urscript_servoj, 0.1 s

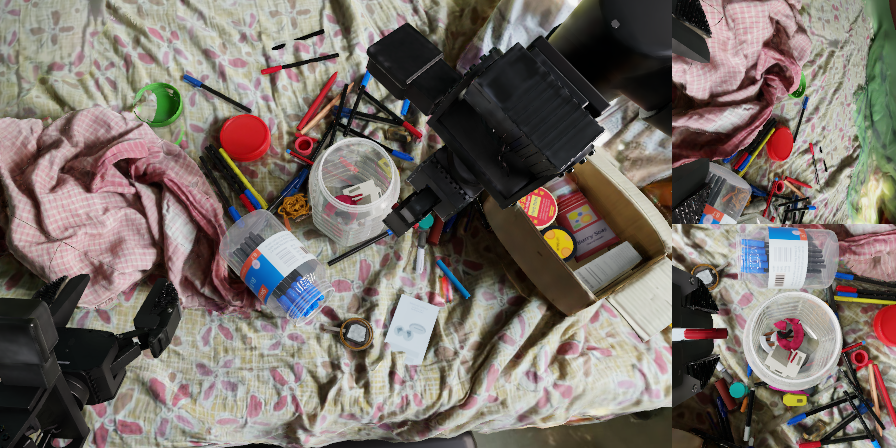R joints -85 -44 76 -96 -158 75 -69, 404 -117 204, 8 20 -98, 59 -80 -12, 10. L joints 20 17 19 -162 47 80 18, 375 225 171, 81 -12 -57, -16 -99 -1, 82. Camera 212 -8 753, 32 -4 -95, -11 -99 0
servoj([-1.4837, -0.7743, 1.3350, -1.6718, -2.7498, 1.3042, -1.2029]) # right
rq_move(225) # right
servoj([0.3565, 0.2918, 0.3282, -2.8228, 0.8248, 1.3893, 0.3123]) # left
rq_move(0) # left

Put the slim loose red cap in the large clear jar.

servoj([-1.5818, -0.6628, 1.3652, -1.5392, -2.7387, 1.3349, -1.1729]) # right
rq_move(255) # right
